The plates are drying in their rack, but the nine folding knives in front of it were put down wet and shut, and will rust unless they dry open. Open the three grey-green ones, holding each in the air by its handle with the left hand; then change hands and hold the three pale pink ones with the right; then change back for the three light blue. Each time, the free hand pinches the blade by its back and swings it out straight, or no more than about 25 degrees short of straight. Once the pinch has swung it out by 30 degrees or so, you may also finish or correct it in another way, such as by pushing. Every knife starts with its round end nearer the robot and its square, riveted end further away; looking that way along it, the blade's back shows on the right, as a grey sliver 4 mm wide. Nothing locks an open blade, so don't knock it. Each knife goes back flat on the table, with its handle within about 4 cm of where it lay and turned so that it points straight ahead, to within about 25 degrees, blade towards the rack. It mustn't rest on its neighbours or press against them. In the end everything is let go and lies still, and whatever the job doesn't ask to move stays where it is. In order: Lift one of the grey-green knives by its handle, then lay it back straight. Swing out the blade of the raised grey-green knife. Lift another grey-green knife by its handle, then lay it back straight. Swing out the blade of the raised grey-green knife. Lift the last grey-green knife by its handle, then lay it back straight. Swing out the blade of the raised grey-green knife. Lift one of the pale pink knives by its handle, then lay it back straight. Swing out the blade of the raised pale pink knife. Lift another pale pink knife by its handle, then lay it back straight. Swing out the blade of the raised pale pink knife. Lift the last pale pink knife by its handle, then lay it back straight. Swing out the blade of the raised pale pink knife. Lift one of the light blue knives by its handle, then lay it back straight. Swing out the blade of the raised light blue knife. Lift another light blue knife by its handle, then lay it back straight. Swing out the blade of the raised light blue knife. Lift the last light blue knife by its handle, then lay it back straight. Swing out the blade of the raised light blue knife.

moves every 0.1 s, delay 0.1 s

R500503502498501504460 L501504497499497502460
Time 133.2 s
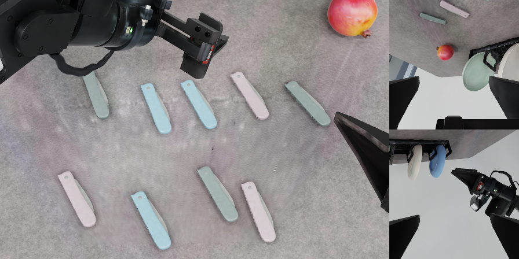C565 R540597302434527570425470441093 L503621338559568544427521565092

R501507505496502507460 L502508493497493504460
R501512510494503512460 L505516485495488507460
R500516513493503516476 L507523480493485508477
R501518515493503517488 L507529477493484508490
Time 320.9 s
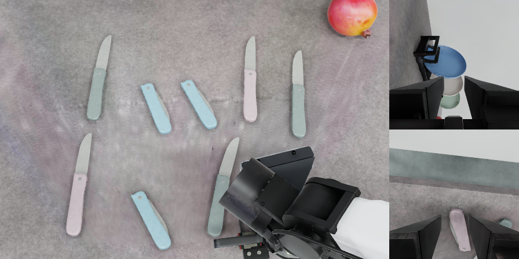C565 R531675287500599517401502488034 L423644342536500593500400500026

R497500499 L501503500
R497499499 L501503500
R497499499 L500503500
R497499499 L500503500
R497500499 L500503500
R497499499 L501504499
R498500499 L501504499
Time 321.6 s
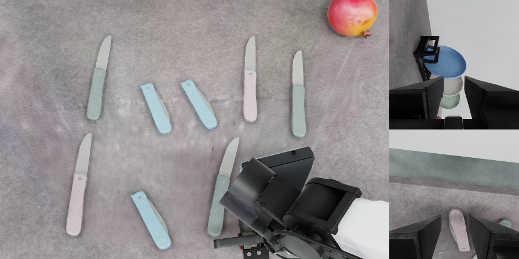C565 R530675287499599517401501488034 L423644342536500593500400500026

L500503500
L500503500
R498499500 L500503500
R498499500 L501503500
L501503500
L500503499
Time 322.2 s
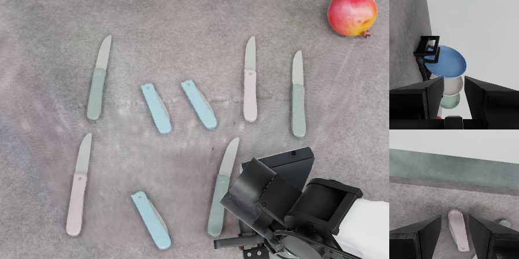C565 R530675287499599517401501488034 L423644342536500593500400501026

L500503499
L500503500
L500503500
L500503500
L501503499
L501503499
L500503500
L500502500
L500502500
L500503500
R500504500 L501503499
R500507500 L501503499
R500506500 L500502500
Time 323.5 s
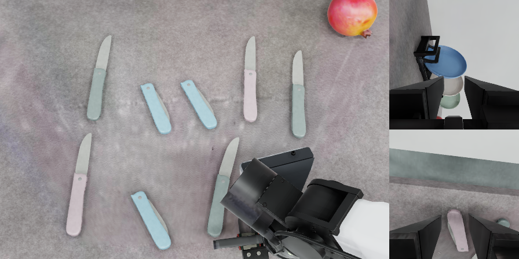C565 R530676287498599517401500488034 L423644342536501593500400501026

R499505500 L500502500
R499506500 L501503500
R500506500 L501503499
R499505500 L500503500
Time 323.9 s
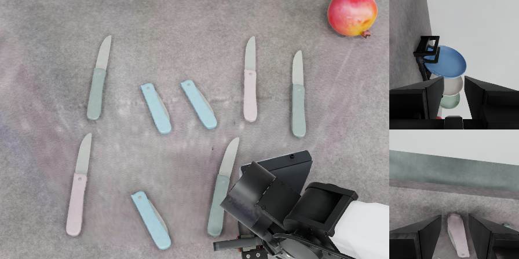C565 R530678287498599517401500488034 L423644342536500593500400501026

R499504501 L500503500
R500502500 L500503500
L501504499
L501504499
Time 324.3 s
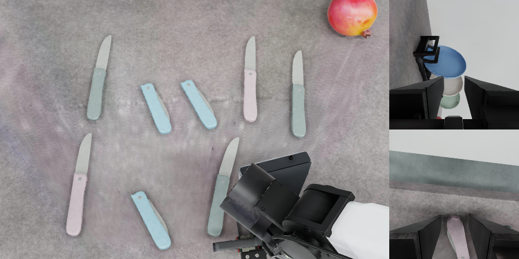C565 R530679287498599517401500488034 L423644342536500593500400500026

L500503500
hold
L500502500
L501502499
L500502500
L500502500
L500502500
L501502499
L500502499
L500502500
hold
L500502500
L501502499
L501502499
L500502500
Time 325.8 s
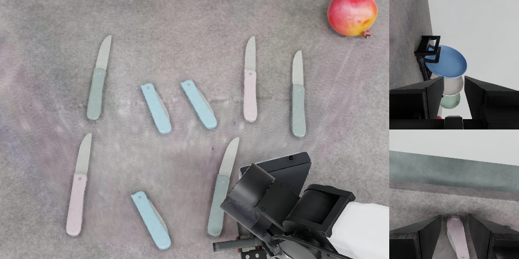C565 R530679287498599517401500488034 L423645342536501593499400501026

hold
hold
hold
hold
R500500500500500499465 L501500500500499500492
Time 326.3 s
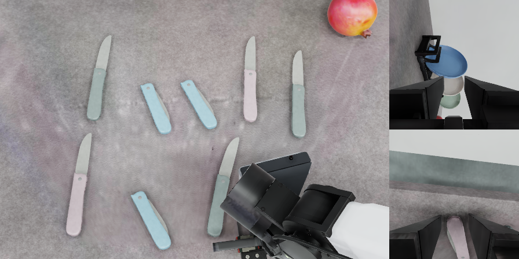C565 R530679287498599517401500488034 L423645342536501593499400502026

R500500500500500500465 L501500500500499500492
R500500500500500500480 L500500500500499500495
R500500500500500500482
R500500500500500500482
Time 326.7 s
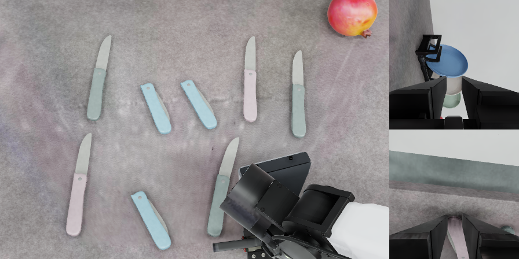C565 R530679287498599517401500487019 L423645342536502593499400502019

R500500500500500500482
R500496500
R500491500
R499491501500496500490
R497492503501492501490
R497491504501485501490
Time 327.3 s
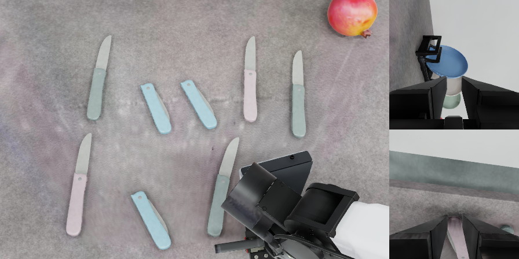C565 R531678287498599516401501485019 L423645342536502593499400502019

R497489505501481501490
R496486506501478501490
R496485506501477501490
R496485506501477501490
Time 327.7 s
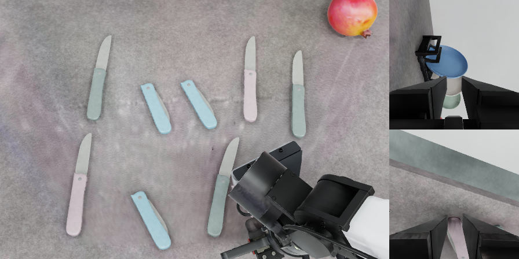C565 R530674288494599515407500462019 L423645342536502593499400502019

R496485505500478501490
R496484506500478501490
R496484506501477501490
R496485506501477501490 L506500498500505500500
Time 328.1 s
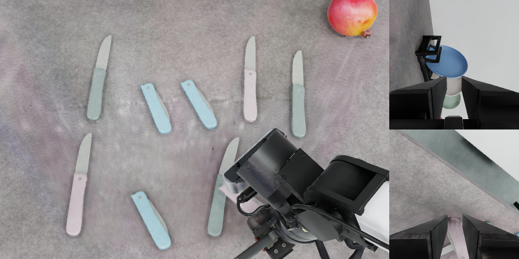C565 R530670290490599513421500439019 L423645342536502593499400502019

R496485506501477501490 L511500496500509500500
R496485506500477501490 L523501491500516500500
R496485505500477502490 L532503487499519499500
R496486505500479502490 L538503485500520499500
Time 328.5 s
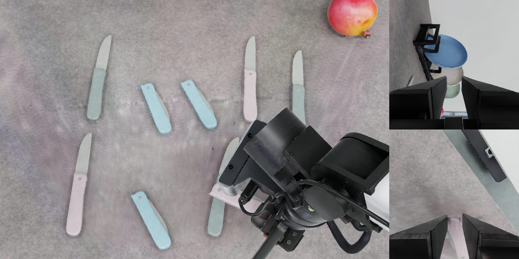C565 R530665292487599509441500419019 L429645340547501588499400502019

R496487505500480502490 L538503485500519500500
R495489504500484502490 L530502487500515500500
R495489504500484502490 L530502487500514500500
R495488504500483502490 L534502486500516500500
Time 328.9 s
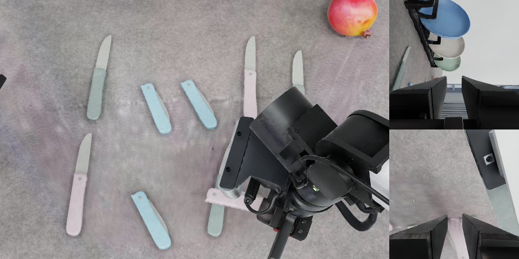C565 R530661294485599506460499408019 L442645335566500576499400502019

R496489504500486502490 L530502487500514500500
R496490504500485502490 L530502487500514500500
R496489505500484502490 L534502486500516500500
R495490504500485502490 L530502487500514500500
